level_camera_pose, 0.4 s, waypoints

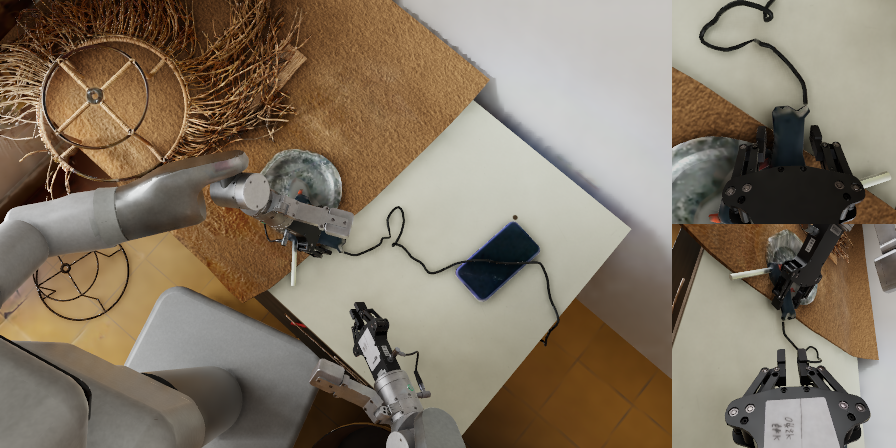R 41 1095 67, -34 47 81, 38 -72 58, 12. L -16 1176 215, 55 82 -15, -25 0 -97, 46. Camera 1204, 0 98 20, 100 0 0
R510774267466547581538428558012 L496794304555582485475500403046

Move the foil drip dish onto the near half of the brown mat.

R510774267466547581538428558013 L496794303555582485475499403059
